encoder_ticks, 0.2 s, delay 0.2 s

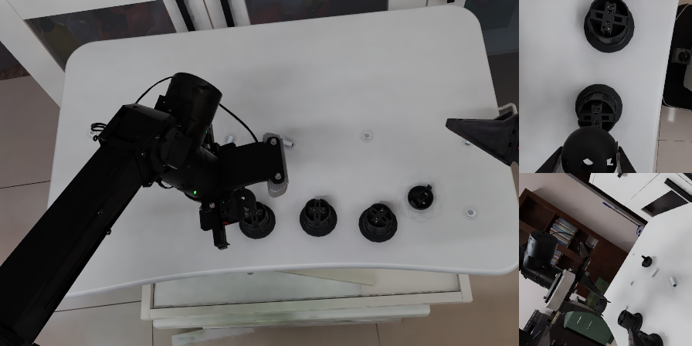R joints 4 96 46 65 -72 71, 357 -124 179, 28 96 4, 49 -11 -86, 49. L joints -20 88 82 -65 13 61, 293 154 101, 7 -30 -95, -98 -17 -2, 35. Camera 0 11 849, 40 14 -90, 5 -99 -13
2094,3145,2571,2792,1225,2856,49,1820,3044,2980,1313,2200,2739,35

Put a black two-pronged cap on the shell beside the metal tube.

2094,3145,2571,2792,1225,2856,50,1800,3070,2965,1343,2171,2713,0
